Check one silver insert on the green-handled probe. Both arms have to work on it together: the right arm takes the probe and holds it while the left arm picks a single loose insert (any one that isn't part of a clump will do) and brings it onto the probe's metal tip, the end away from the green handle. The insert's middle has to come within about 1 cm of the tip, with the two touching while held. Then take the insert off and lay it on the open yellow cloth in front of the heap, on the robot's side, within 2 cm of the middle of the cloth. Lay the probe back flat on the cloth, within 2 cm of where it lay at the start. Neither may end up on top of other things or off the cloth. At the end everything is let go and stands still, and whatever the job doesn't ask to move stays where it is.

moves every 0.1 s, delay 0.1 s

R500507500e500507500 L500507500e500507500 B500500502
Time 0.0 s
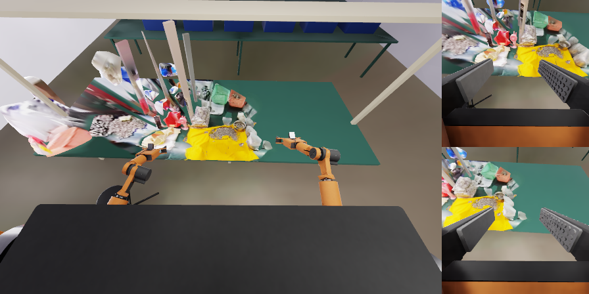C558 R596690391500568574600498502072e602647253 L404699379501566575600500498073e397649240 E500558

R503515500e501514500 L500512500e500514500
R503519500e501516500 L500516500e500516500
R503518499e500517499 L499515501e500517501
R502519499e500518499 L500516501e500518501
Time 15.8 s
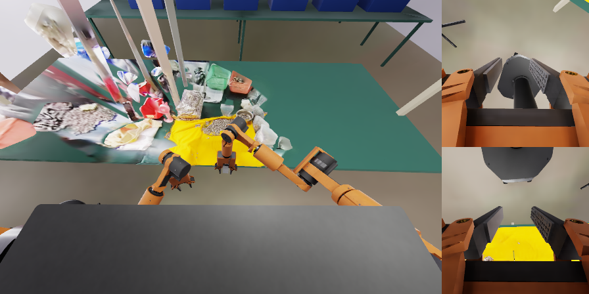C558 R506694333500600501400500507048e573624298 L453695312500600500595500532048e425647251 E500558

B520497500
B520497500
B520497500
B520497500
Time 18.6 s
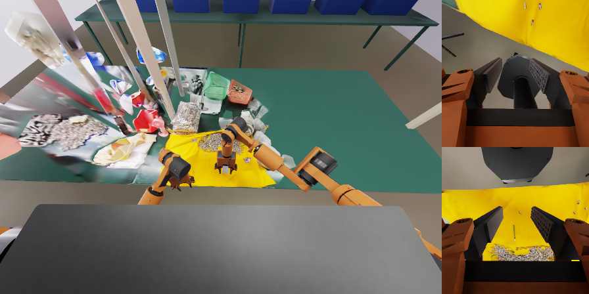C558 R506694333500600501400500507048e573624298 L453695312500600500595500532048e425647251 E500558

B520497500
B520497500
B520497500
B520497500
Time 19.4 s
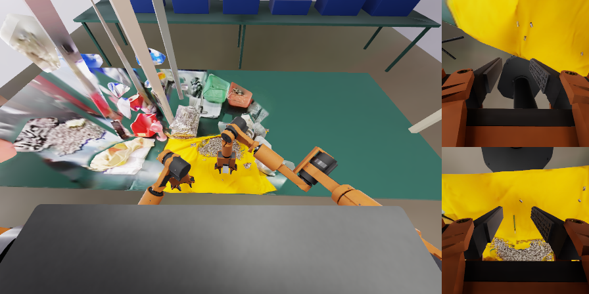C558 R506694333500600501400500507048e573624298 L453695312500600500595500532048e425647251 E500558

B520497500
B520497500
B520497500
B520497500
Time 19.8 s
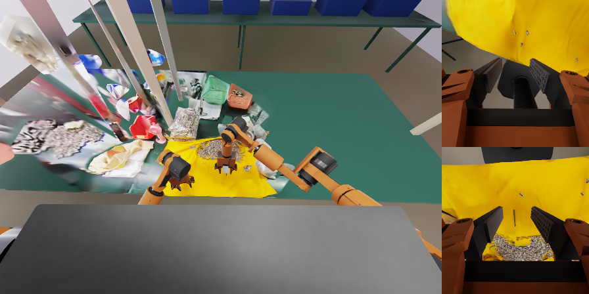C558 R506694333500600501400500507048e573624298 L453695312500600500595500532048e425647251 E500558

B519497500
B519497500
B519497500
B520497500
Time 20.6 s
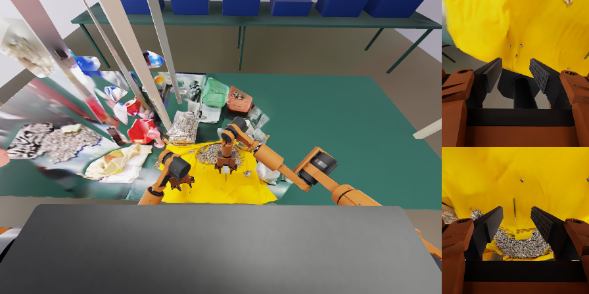C558 R506694333500600501400500507048e573624298 L453695312500600500595500532048e425647251 E500558

hold
hold
hold
R501504502500499500473 L500504499500502500473
R501508504500498501473 L501508498500505500473
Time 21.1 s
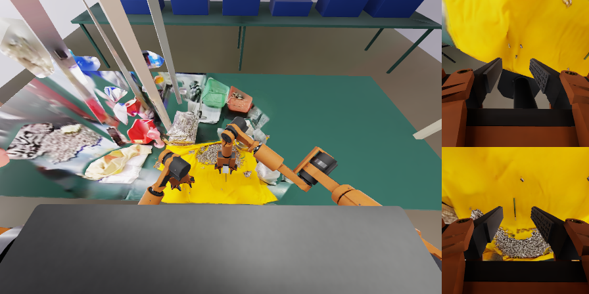C558 R506694333500600500400500507044e573625298 L453695312500600500595500532043e424647251 E500558

R501520506501497501482 L502520497499508500482e477504502
R502532506501496500500 L503532495499511500500e470505501
R501537503 L500536497500508500500
R500537501 L500536498500503500500
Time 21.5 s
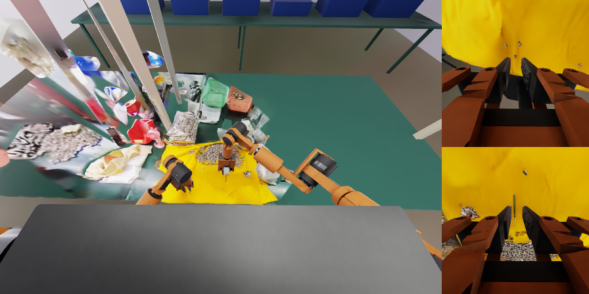C558 R506704336499600501400499502019e573626296 L455704311500600500598500521019e417648251 E500558

R500528500e492508488 L500527498
R500519500e492507489 L500519500e488501501
R499510499 L500510500e488501504
R500504499 L499503500
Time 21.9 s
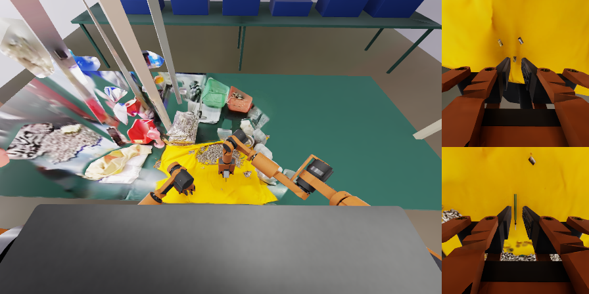C558 R507715336500600501400500502019e571629292 L455715310500600499598500519019e412648250 E500558

hold
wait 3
R500501500
R501502500499499500500 L500501500
R502505500 L500502499
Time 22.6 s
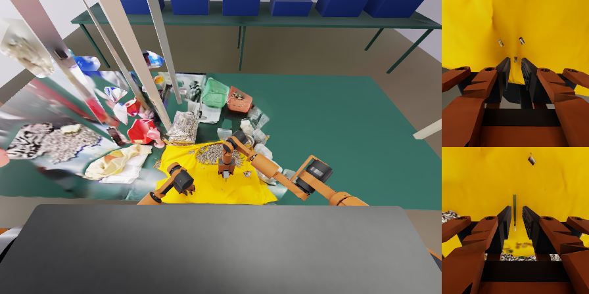C558 R507716336500600501400500502019e571629292 L454715310500600499598501518019e411649250 E500558

R502508501 L500503499
R501508501 L500504499e492500502
R500507500 L500504499501501500500e491500503
R500504499 L500504499
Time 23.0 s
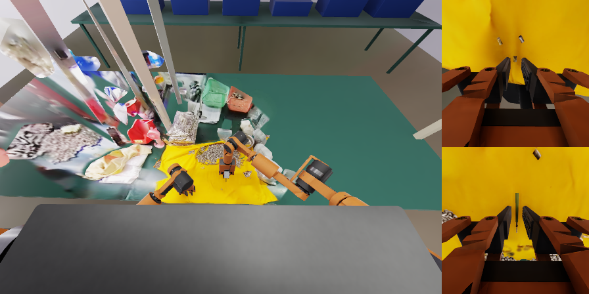C558 R508718336500600501400500502019e571629292 L455717310500600499598500518019e410649250 E500558

R500502500 L500504498
R500502500500499500480 L500504498
R500501500500499500480e496502496 L500504499
R499501497499500500490e497503495 L500504499
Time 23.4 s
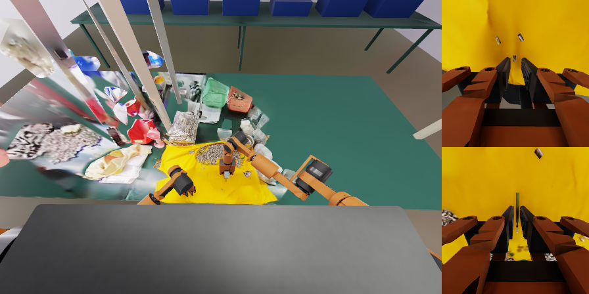C558 R508718337500600501400500501008e570629292 L455718310500600500598500518019e409649250 E500558

R500499498 L500503500
L500503500e495500503
L500504500e494500503
R500498500 L499504501
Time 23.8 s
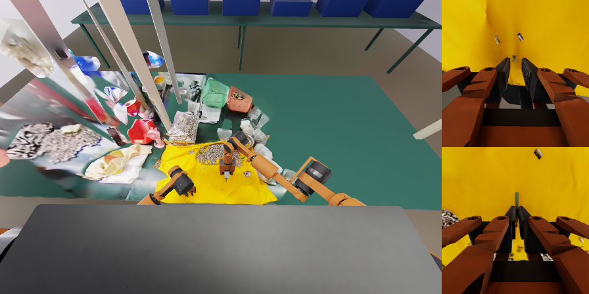C558 R508718337500600500400500501005e570629291 L455718309500600500598500517020e408649250 E500558

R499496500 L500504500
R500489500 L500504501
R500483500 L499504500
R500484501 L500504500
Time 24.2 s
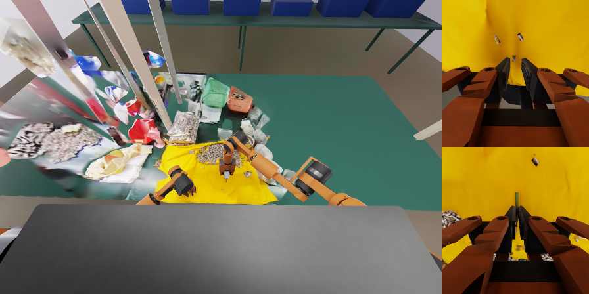C558 R508715335500600500400500500005e570629291 L456718310500600500599500517020e407649251 E500558

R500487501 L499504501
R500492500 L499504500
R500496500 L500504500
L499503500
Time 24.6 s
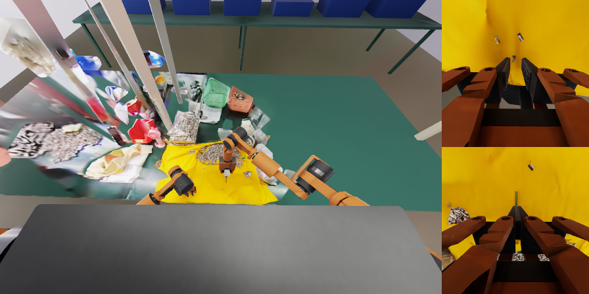C558 R508710336500600500400500500000e571629292 L456718310501600501599499517020e407649251 E500558

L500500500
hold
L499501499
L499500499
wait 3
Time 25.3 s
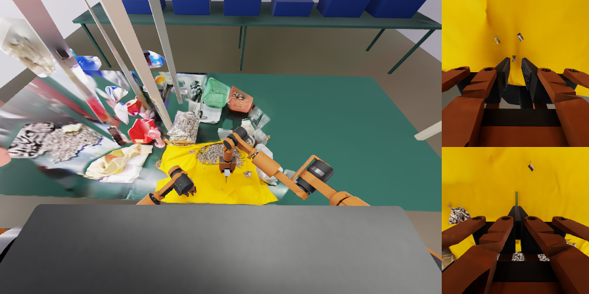C558 R508710336500600500400500500000e571629292 L456718310501600501599499517020e407649251 E500558

R500501499500500500521
R500501498500500500521
R500506497501501500518
R500511496
R500512497
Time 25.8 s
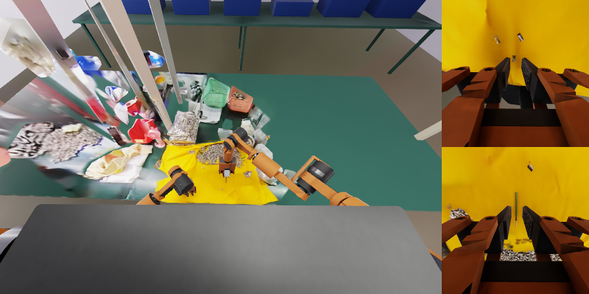C558 R507711335500600501400500501020e571629292 L456718310500600501598499517020e407649251 E500558

R500511499
R500507500
R500503500
hold
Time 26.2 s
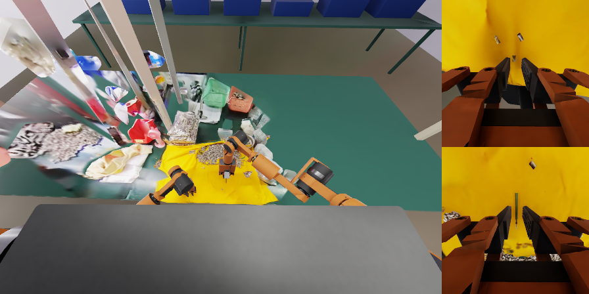C558 R508714335500600501400500502020e571630291 L456718310500600501598499517020e407649251 E500558

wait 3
R500502499
R500503499
R501506499
R501509499 L499502500
R500510499 L498502499500501500500
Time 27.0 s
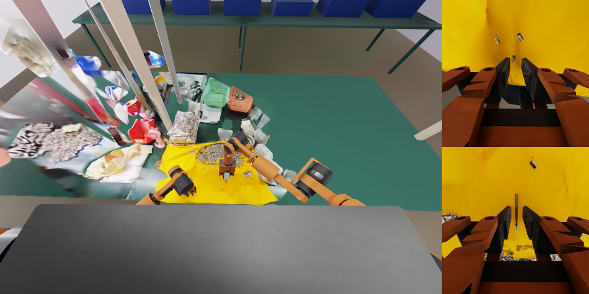C558 R508716334500600501400500502020e571630290 L456718310500600501598499517020e407649251 E500558

R500508499 L498502499
R500505499 L498503499
R500502500 L498503499
R500502500500500500480 L498502499499501501500
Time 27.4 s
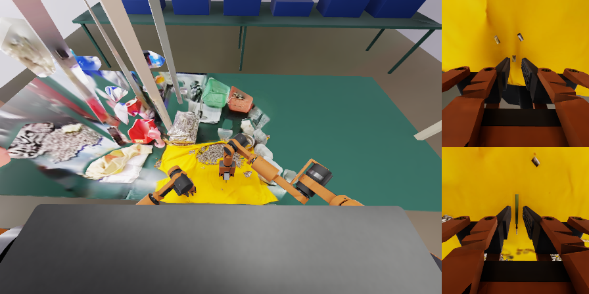C558 R508719334500600501400500502021e571631289 L456718310501600501598499517020e407649251 E500558

R500502500500500500479 L498503499
R500501498499500500489 L499503499
L499503499
L498504500
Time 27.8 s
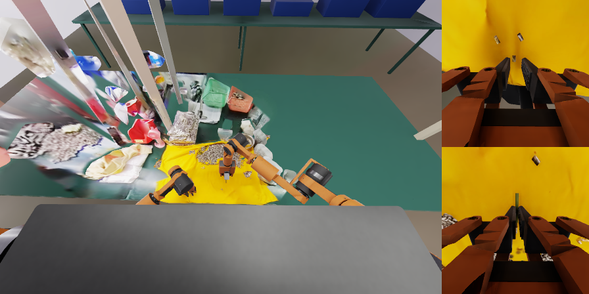C558 R508718335500600501400500502004e571631290 L456718310501600500599499517020e407649251 E500558

L498504500
R500498499 L499504499
R500496500 L499504499
R500490500 L498505500
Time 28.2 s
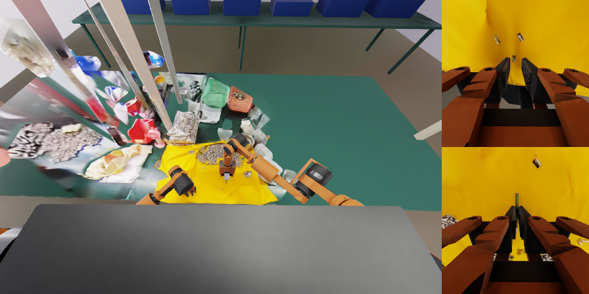C558 R508718334500600500400500501004e571631290 L456718310500600500598500517020e407649251 E500558

R500484500 L498505500
R500484501 L499504500
R500486501 L499505500
R500492500 L499505500
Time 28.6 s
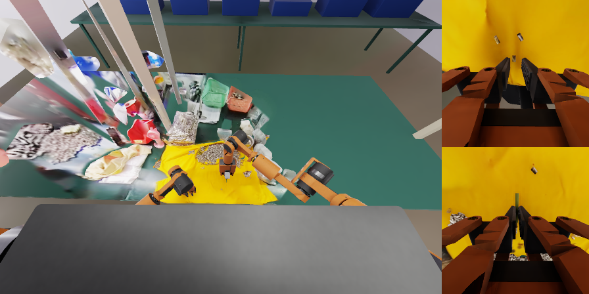C558 R508712334501600500400501501004e572630291 L455718309500600500598500518020e407649251 E500558

R500496500 L499505500
L499505500
L500505500
L500505500 B501499506
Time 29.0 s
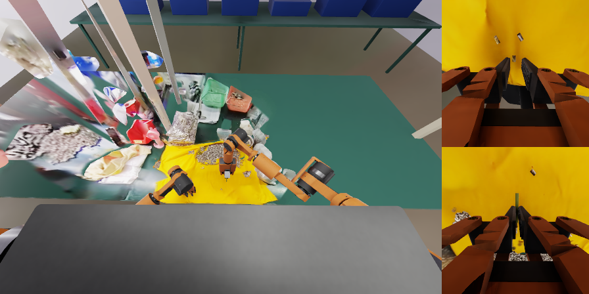C558 R508710334501600500400501501004e572630291 L455718309500600500598500518020e407649251 E500558

L499505501e495500502 B501499506
L500505501 B501499507
L500505501 B501499507
L500505501 B501499508
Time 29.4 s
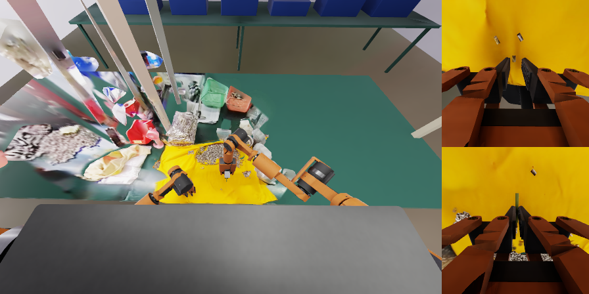C558 R508710334501600500400501501004e572630291 L455718309500600500598500517020e406648252 E500558

L500505501 B501499508
L500505501 B501499507
L500505501 B501499507
L500505501 B501499507
L500505501 B501499507
L500505501 B501499506
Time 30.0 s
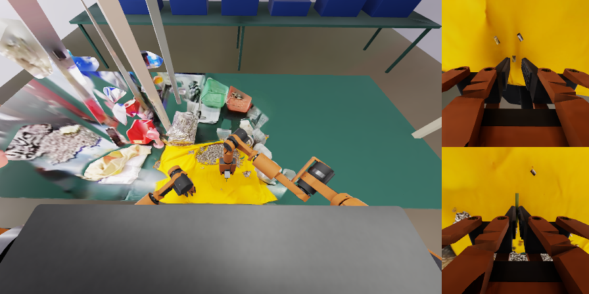C558 R508710334501600500400501501004e572630291 L455718309500600500599500517020e406648252 E500558

L500505501 B501499506
L500505500 B501499505
L499505500
L499505500
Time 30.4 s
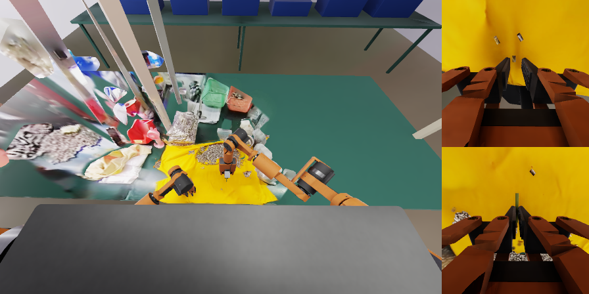C558 R508710334501600500400501501004e572630291 L455718309500600500599500517020e406648252 E500558

L499504500
R501500500500503500496 L498504500500501500479
R500500500500507500496 L496505500500501500479
R500500500500500500496 L500500500500500500487 B500500500
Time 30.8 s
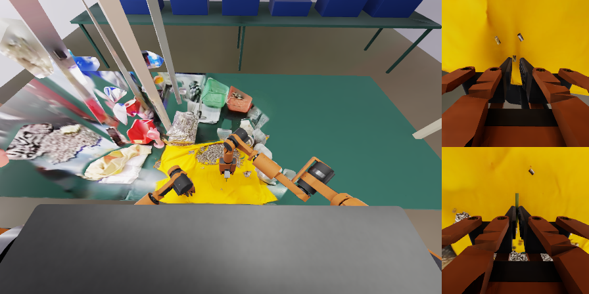C558 R508710334500600500400500505004e572630291 L455718309500600500599500517008e406648252 E500558

R500500500500500500496
R500500500500503500496
R500500500
hold
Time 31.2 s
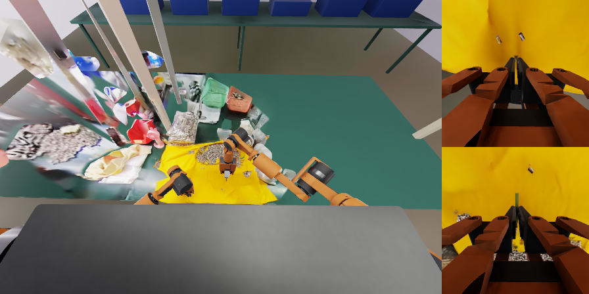C558 R508710334500600500400500507004e572630291 L455718309500600500599500517004e406648252 E500558

hold
R500500500500504500496 L500496500
R500500500500508500496 L499492500
R501497500500522500496 L500481501
R500495500500535500496 L502470501
